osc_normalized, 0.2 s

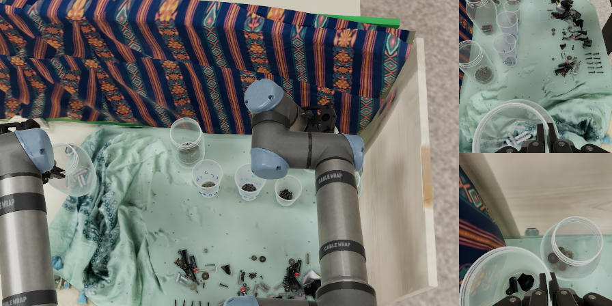R 609 -218 206, 0 -52 -85, -100 0 0, 6. L 447 358 364, 0 -52 -85, -100 0 0, 7. Camera 72 -32 1459, 38 3 -92, 8 -100 0

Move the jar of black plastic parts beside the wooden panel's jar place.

[0.001, 0.000, -0.075, 0.000, 0.000, 0.000, 0.99, 0.000, 0.000, 0.000, 0.000, 0.000, 0.000, 1.00]
